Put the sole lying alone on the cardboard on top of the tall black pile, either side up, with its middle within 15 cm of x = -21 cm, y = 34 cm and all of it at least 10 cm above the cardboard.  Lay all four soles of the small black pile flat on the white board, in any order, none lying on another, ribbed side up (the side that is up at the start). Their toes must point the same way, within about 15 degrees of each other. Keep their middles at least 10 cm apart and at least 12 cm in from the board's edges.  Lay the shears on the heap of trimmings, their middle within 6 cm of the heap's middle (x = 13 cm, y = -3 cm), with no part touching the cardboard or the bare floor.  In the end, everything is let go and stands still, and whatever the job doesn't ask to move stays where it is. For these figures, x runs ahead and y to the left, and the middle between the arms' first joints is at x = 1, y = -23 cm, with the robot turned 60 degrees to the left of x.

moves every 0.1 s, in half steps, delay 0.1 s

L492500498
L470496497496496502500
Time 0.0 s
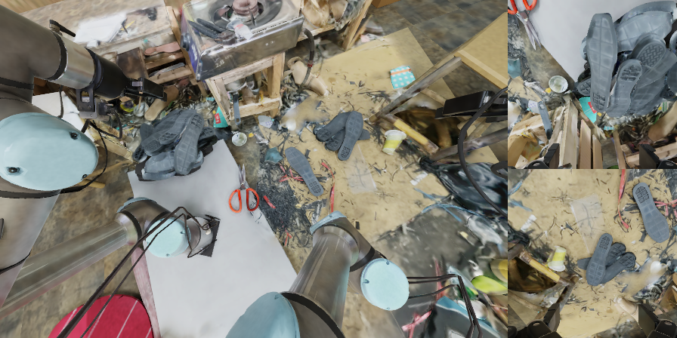C569 R602582308508588546401500517088 L419585340506588547401499515087

L436494493492492504500
L395488485486486509500
L359484473482482509500
L326480456476478509500
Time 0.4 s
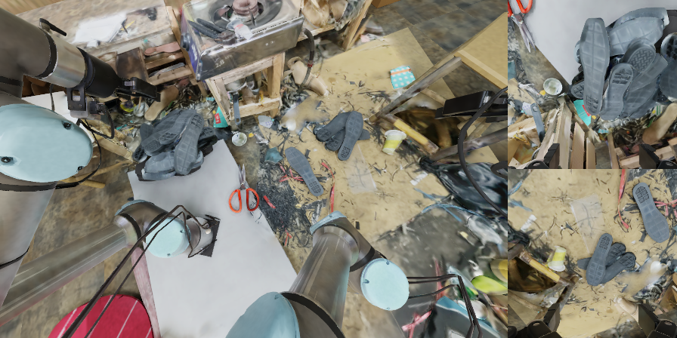C569 R602582308508588546401500517088 L412584339503589545401498512087

L303476435472474507500
L292474416470472505500
L289470396470470501500
L296470379472470497500
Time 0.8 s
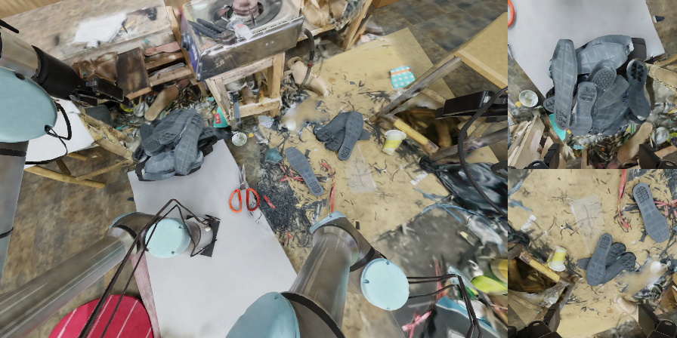C569 R602582308508588546401500517088 L390582332496594535400495502087

L312470369474472493500
L333470366477472489500
L360472370481476489500
L391476387485480489500
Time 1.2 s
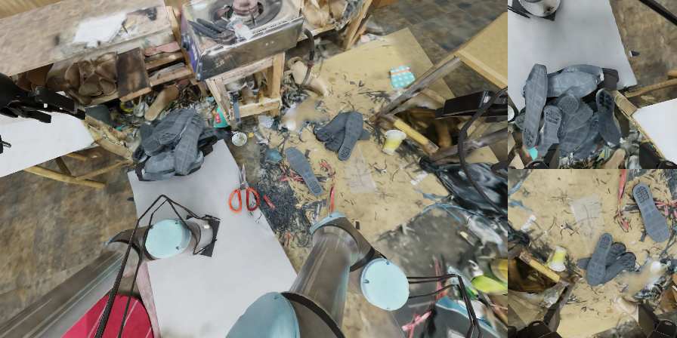C569 R602582308508588546401500517088 L366578318494597523401496490087

L422482414490484490500
L451488444494490494500
L472492467496494496500
L487496483
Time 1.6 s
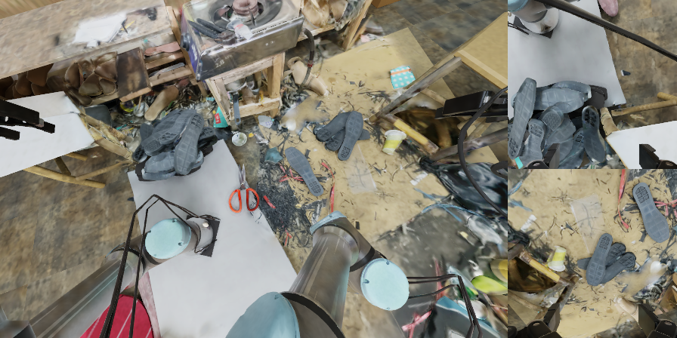C569 R602582308508588546401500517088 L356576306497598518401500483087

L494498492
L498498496
hold
hold
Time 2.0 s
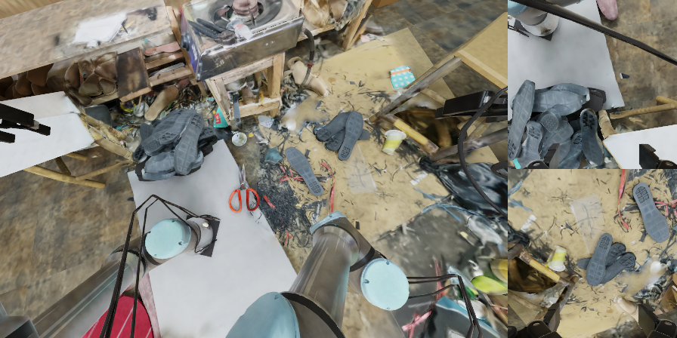C569 R602582308508588546401500517088 L355576305497598517402500483087

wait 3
R500506504
R503524518498496500500
R504554536496490500500
R503594558494484502500
R496634580492478502500
R481674597490472502500
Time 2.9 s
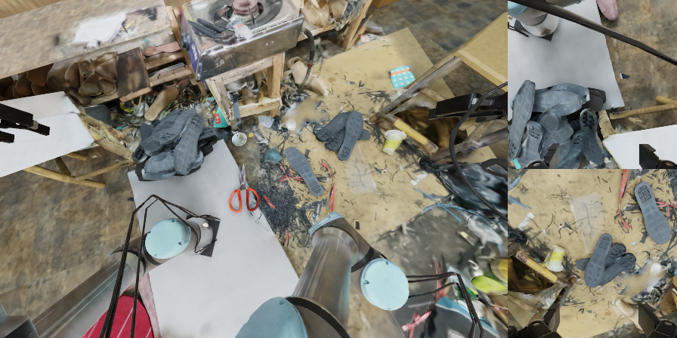C569 R602588312506589545401500513088 L355575305497598517402500482087

R457712606488468501500
R427744606488464501500
R434696579490470500500
R407714566490468500500
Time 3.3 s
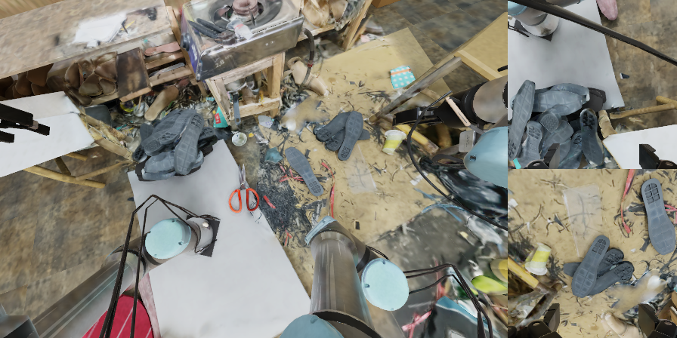C569 R599611325500591542400500501088 L355575305497598517402500483087

R380728548488466499500
R399682533490472498500
R375702516490470498500
R356712493488466499500
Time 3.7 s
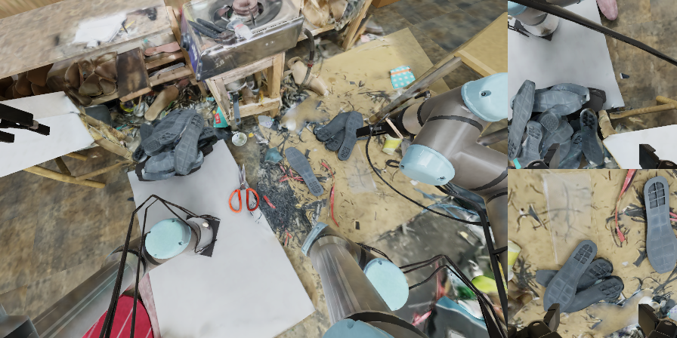C569 R587636332495593537401500487088 L355575305497598517402500483087

R381670488492474498500
R364680466490470496500
R355678445490470496500
R348680423490468496500
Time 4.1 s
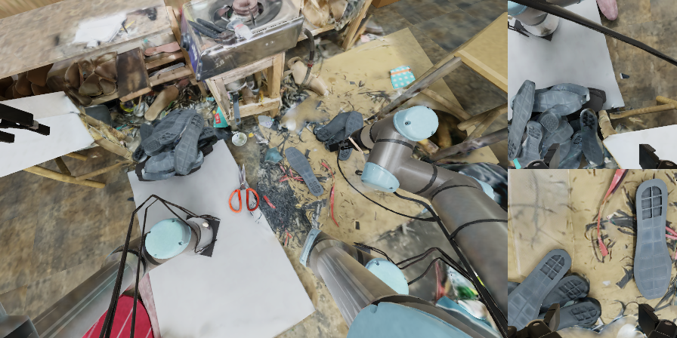C569 R571659331491594533403500475088 L355575305497598517402500483087

R350670409490468496500
R365648402492470496500
R390618409492474496500
R421584428494482496500
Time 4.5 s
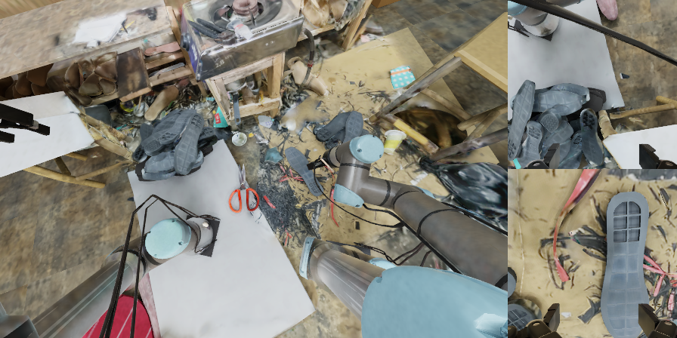C569 R554679321489595528407500463088 L355575305497598517402500483087

R450552450496488498500
R473530469498494498500
R487514483
R494506492
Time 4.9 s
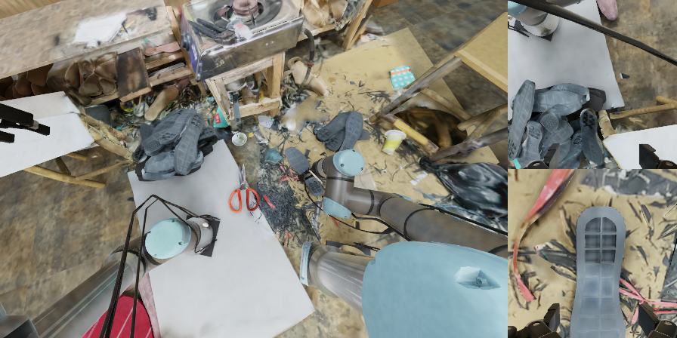C569 R546687314488596525410500457088 L355575305497598517402500483087

R498504496
hold
hold
hold
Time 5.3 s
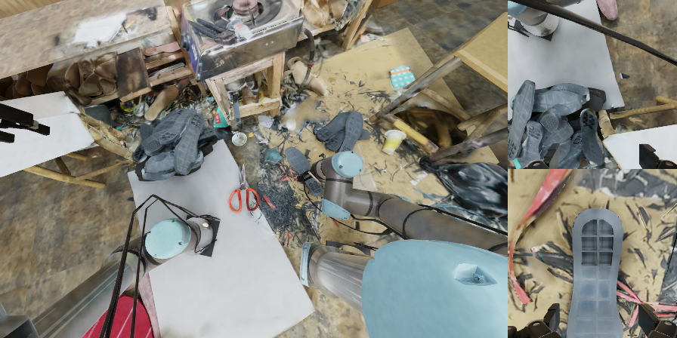C569 R546688314488596525410500457088 L355575305497598517402500483087

hold
hold
R500518506
R503556516
R503576518
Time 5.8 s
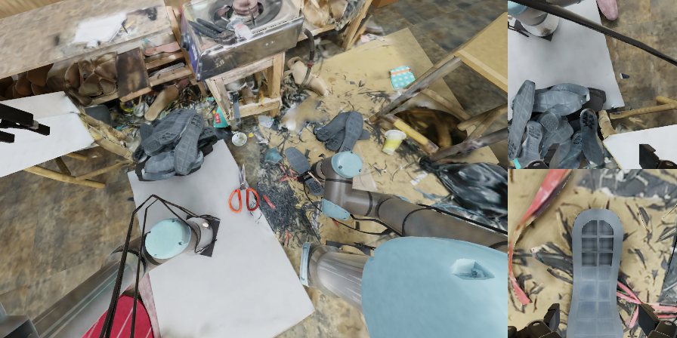C569 R546689314488596525410500457088 L355575305497598517402500483087

R501568516
R500550510
R500528504
R500514502
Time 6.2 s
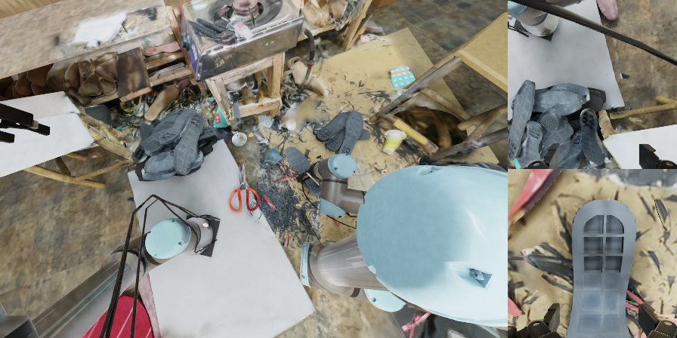C569 R546696316488596525410500457088 L355575305497598517402500483087

R500506500
hold
hold
hold
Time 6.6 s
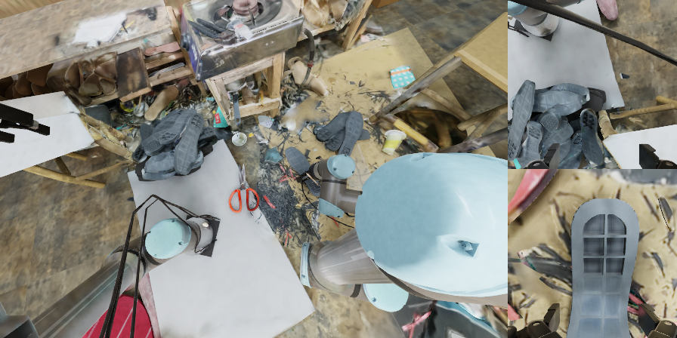C569 R546698316488596525410500457088 L355575305497598517402500483087

hold
R500500500500498500460
R500500500500498500460
R500500500500498500460
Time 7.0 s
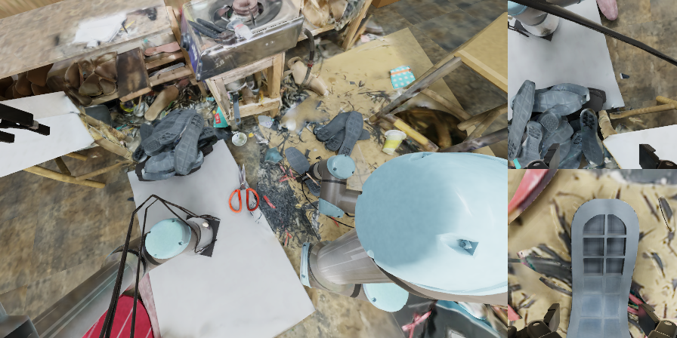C569 R546698316488596525410500457088 L355575305497598517402500483087

hold
R500498502500500500460
R500498502500500500460
R500498502500500500460
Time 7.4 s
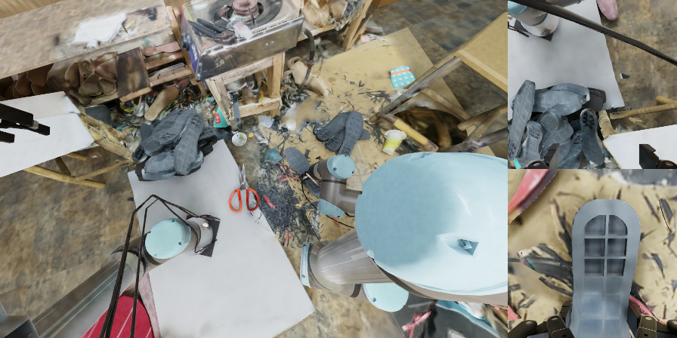C569 R546698315488596525410500456064 L355575305497598517402500483087

R500498502500500500460
hold
hold
hold
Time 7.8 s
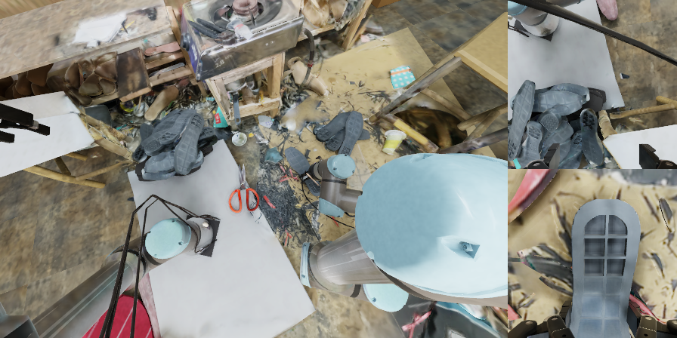C569 R546698316488596524410500456064 L355575305497598517402500483087

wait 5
R500472500
R500442500
R500412500
R500394500
R500414500
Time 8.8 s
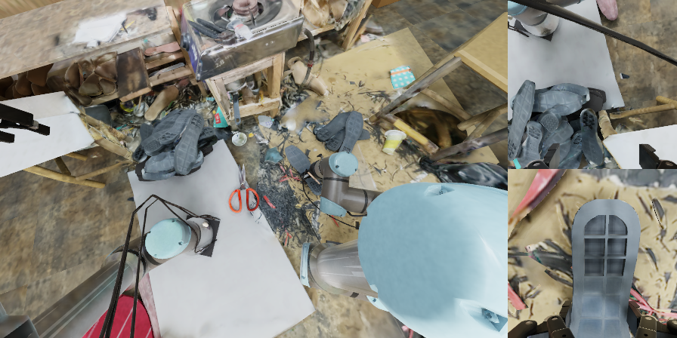C569 R546692316488596525410500456064 L355575305497598517402500483087

R500438498
R500464498
R500482498
R500492500
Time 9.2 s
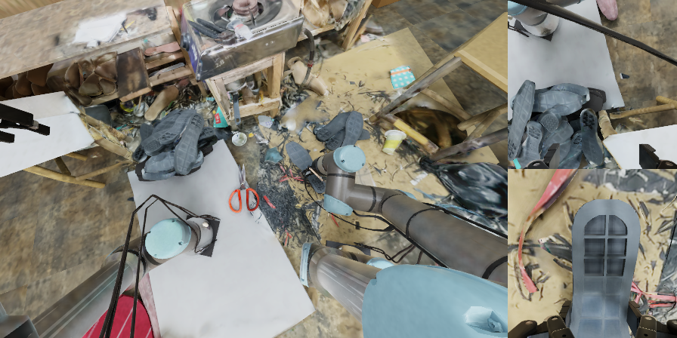C569 R546683316488596525410500456064 L355575305497598517402500483087

hold
hold
hold
hold
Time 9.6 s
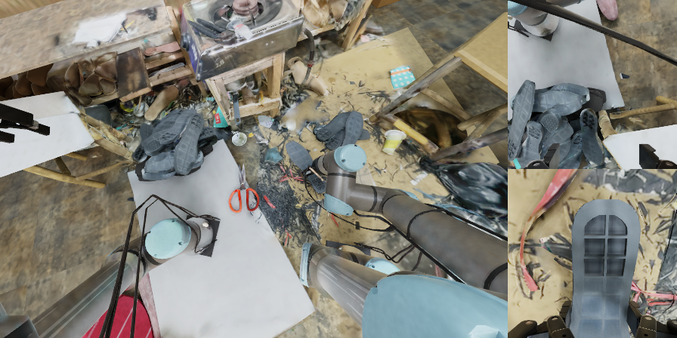C569 R546683316488596525410500456064 L355575305497598517402500483087

hold
R494498504500498500490
R475490515500490500490
R445476533498476500490
R404460549496460502490
R359440563496442502490
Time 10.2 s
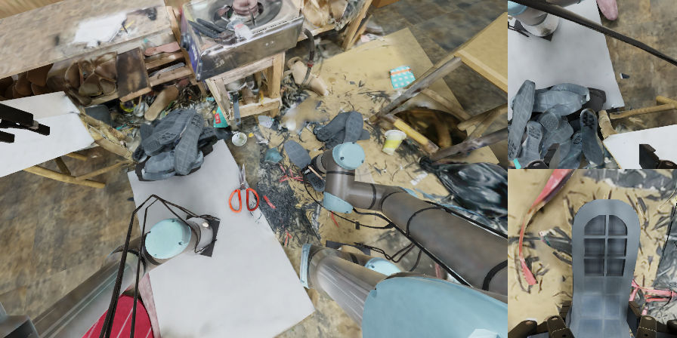C569 R543681318487596524412500452064 L355575305497598517402500483087

R311418565494428502490
R265396559494414504490
R306414539494432502490
R275398521494424502490
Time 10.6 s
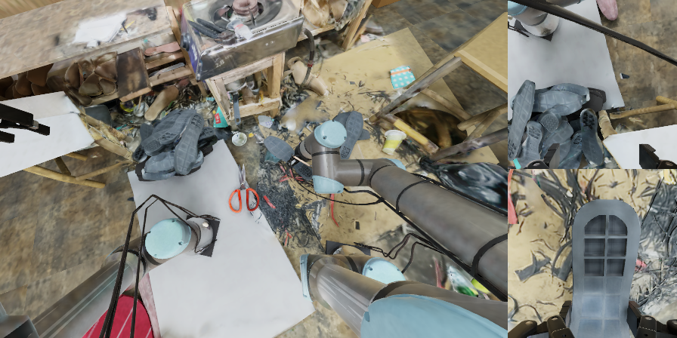C569 R523672326480596518428498430064 L355575305497598517402500483087

R245382494494418502490
R291404488496434502490
R260384459494424502490
R322414460496444502490
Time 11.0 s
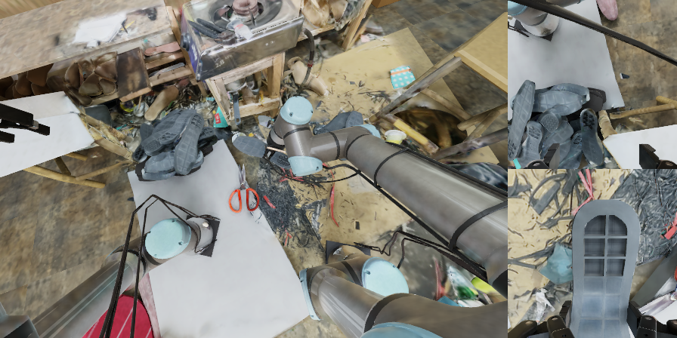C569 R496660327475597509453496412064 L355575305497598517402500483087

R288392430494432502490
R263374395494424504490
R305396407494438502490
R292382376494432502490
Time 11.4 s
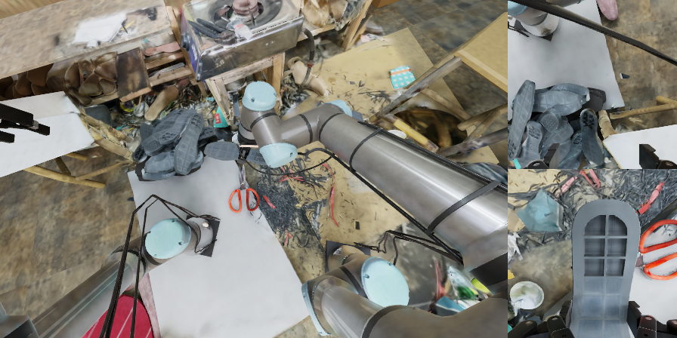C569 R471647320473596499480494402064 L355575305497598517402500483087

R295376351494430502490
R340402377496444502490
R345398361496442502490
R363404358496446502490
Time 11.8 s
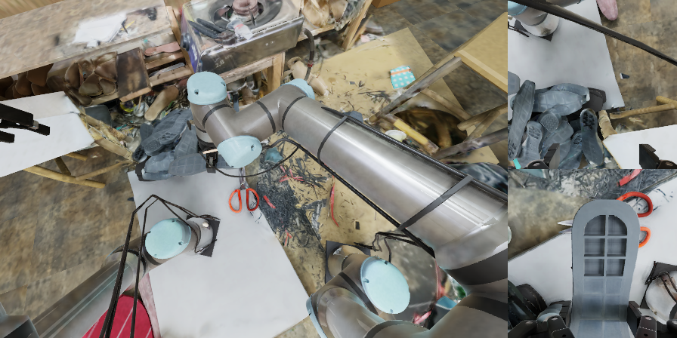C569 R447633305474596490507492401064 L355575305497598517402500483087

R379410362496452502490
R404428384496460502490
R436452419496474500490
R464472452498484500490
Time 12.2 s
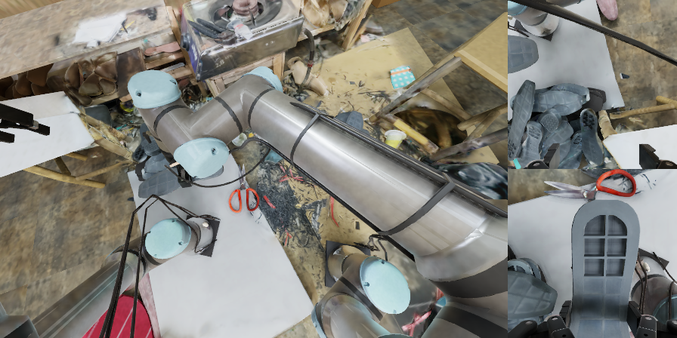C569 R433622290475595484527490404064 L355575305497598517402500483087

R481488473498492500490
R491496486
R496500494
R498500496
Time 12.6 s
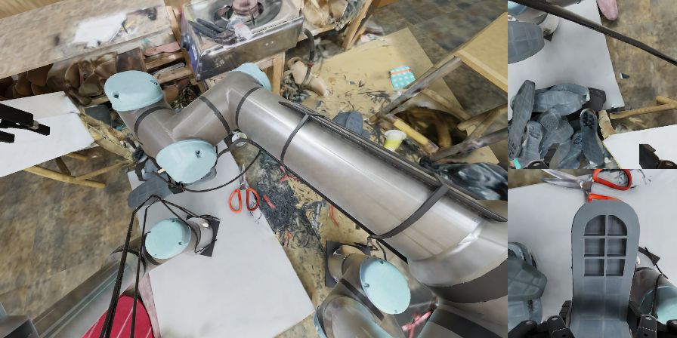C569 R429619285476595482531490406064 L355575305497598517402500483087

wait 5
R494500506
R481498523
R458496546500504500490
R433496573500506500490
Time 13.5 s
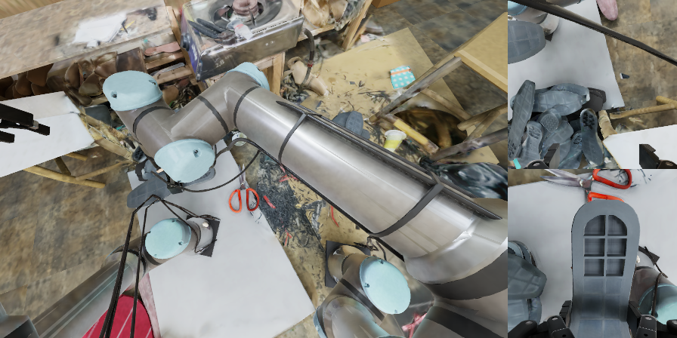C569 R428619286476595481532489406064 L355575305497598517402500483087

R409498600500508498490
R388504623500510498490
R375514642502512498490
R367526650502514498490
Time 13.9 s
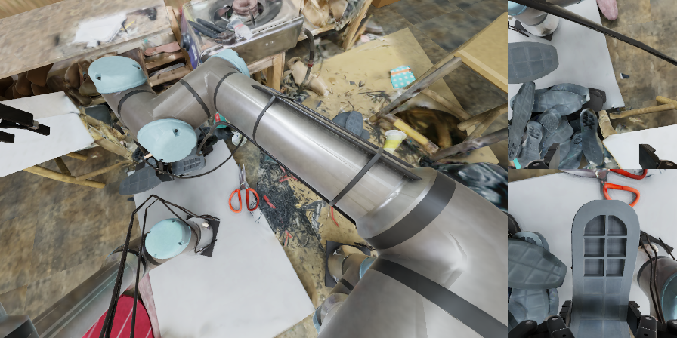C569 R418619296476595482529489405064 L355575305497598517402500483087

R365538653502514498490
R371550648500514500490
R380560640500514500490
R394564625500514500490
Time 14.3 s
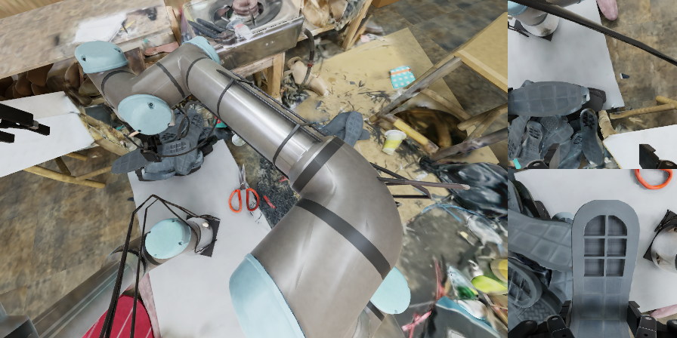C569 R402623314475596484524489403064 L355575305497598517402500483087

R411564606500512500490
R430558585500510498490
R451546562500508498490
R470532541
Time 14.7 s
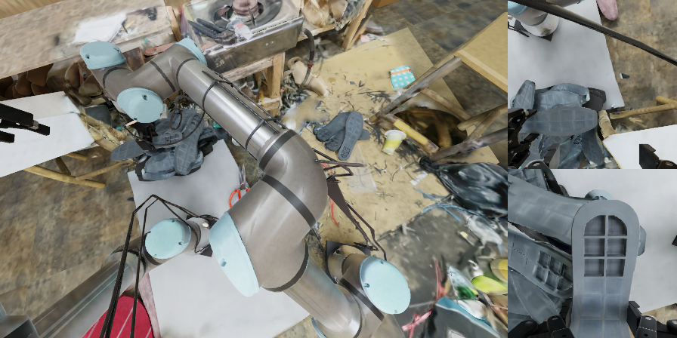C569 R390630327475596485519489402064 L355575305497598517402500483087

R485520525
R495510514
R498506508
R500502506
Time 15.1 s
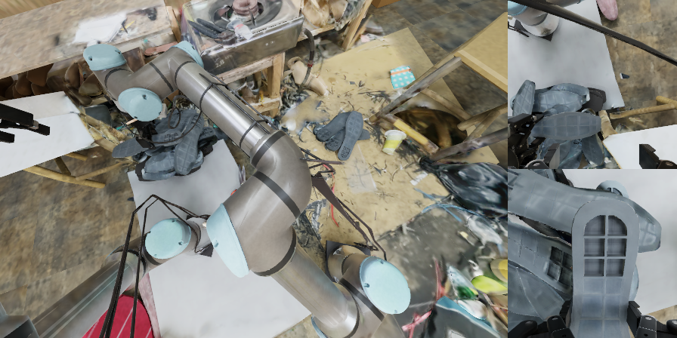C569 R387633331475596485517489402064 L355575305497598517402500483087

R502502504
R502500504
hold
hold
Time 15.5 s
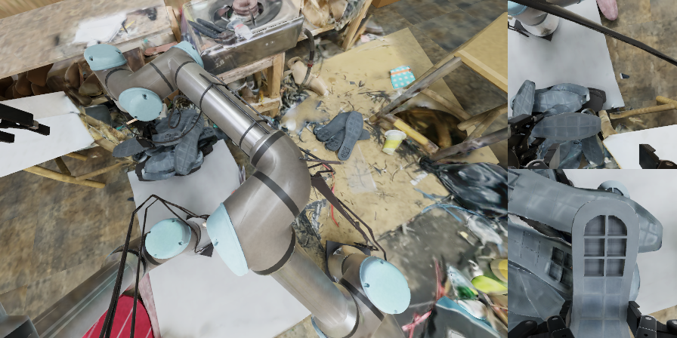C569 R387633331475596485517489402064 L355575305497598517402500483087

R500500500500500500525
R500500500500500500525
R500488500500500500525
R500476498500500500525
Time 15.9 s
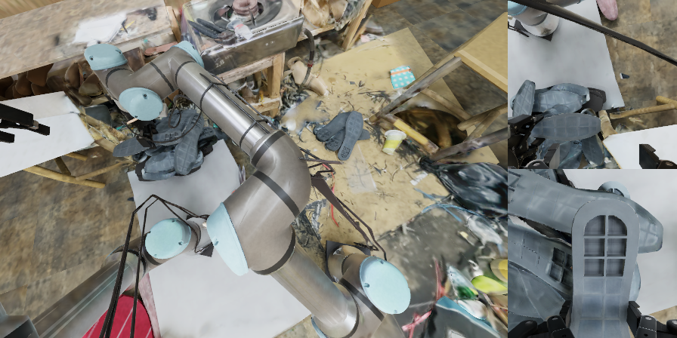C569 R387633331475596485517489402066 L355575305497598517402500483087

R500448498500500500520
R500426498
R530414497
R560408493
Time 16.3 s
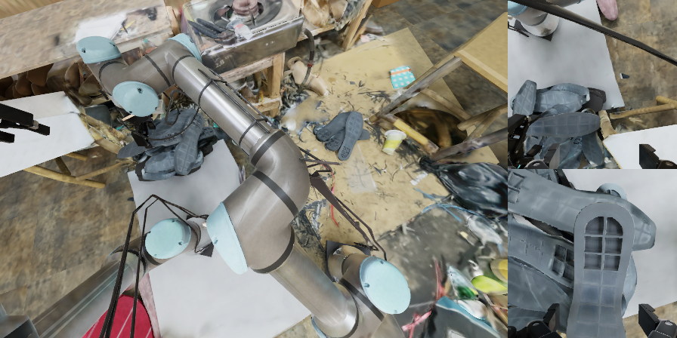C569 R387628331475596485517489402088 L355575305497598517402500483087

R588408490
R608402487
R588426488
R562450491
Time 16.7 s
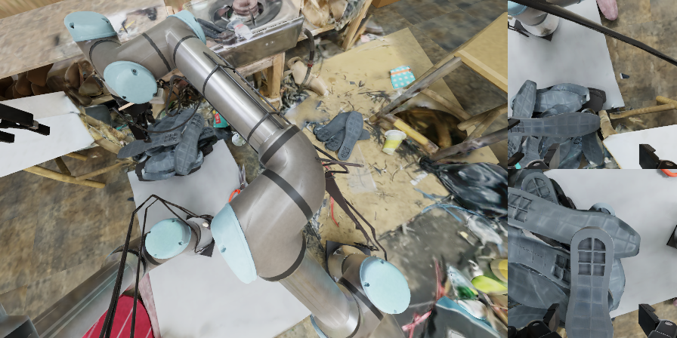C569 R396617331475596485517489402088 L355575305497598517402500483087

R536470492
R518484495
R508490498
R504494498
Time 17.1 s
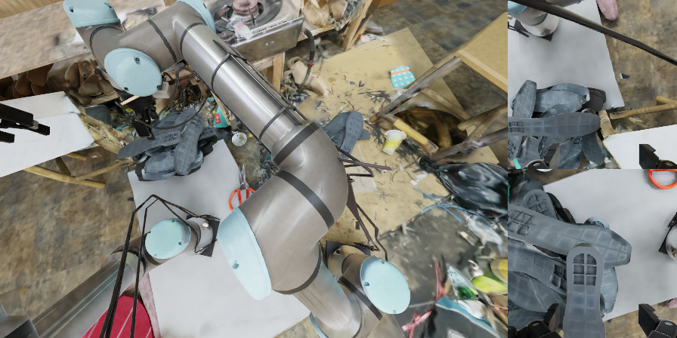C569 R402613330475596485517489402088 L355575305497598517402500483087

R500496498
hold
hold
hold
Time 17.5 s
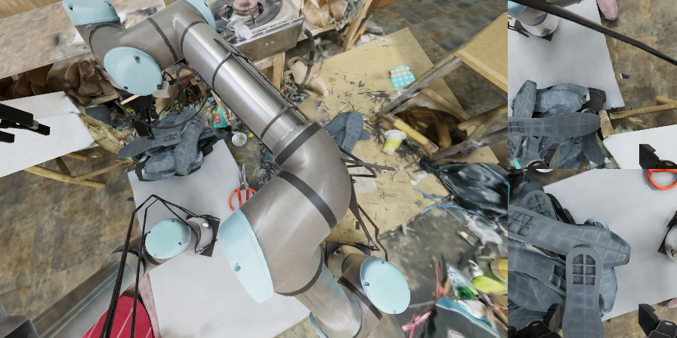C569 R402612330475596485517489402088 L355575305497598517402500483087

hold
R500504500
R506510500500506498500
R514520499498514496500
R526534497496526492500
R538546494495538488500
R552562490493548486500
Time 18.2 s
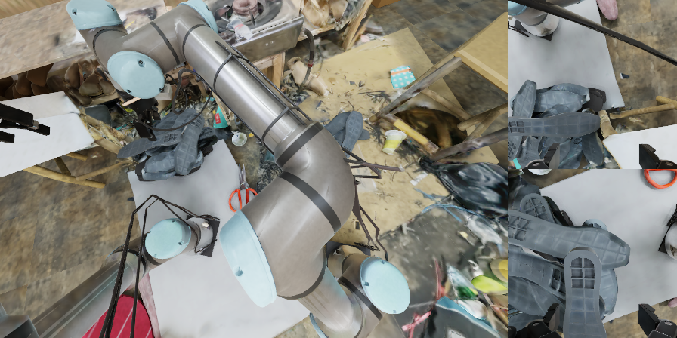C569 R403614330476596486512488401088 L355575305497598517402500483087

R565576485493558482500
R581588478491566480500
R595600470491574480500
R608610459493582478500
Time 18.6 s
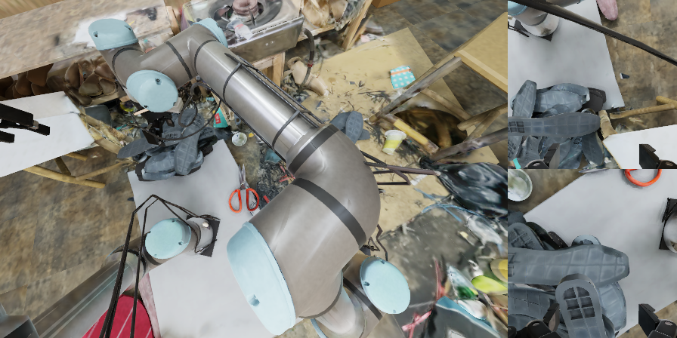C569 R410623328479597488488485402088 L355575305497598517402500483087

R622618446493586478500
R633624436495590478500
R643630423495594478500
R652632413497594478500
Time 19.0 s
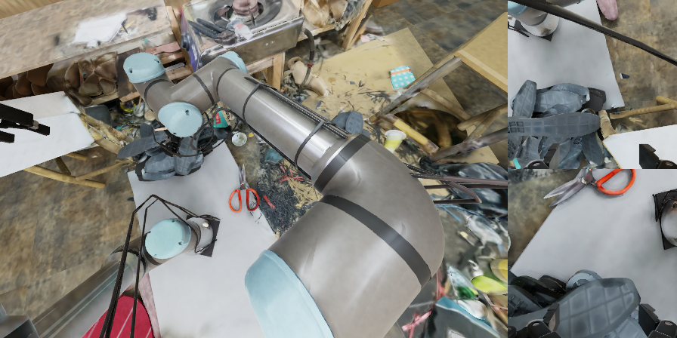C569 R424636322484598491454485412088 L355575305497598517402500483087

R658632404497594478500
R661630396499592480500
R663624392499590480500
R661618388501586482500
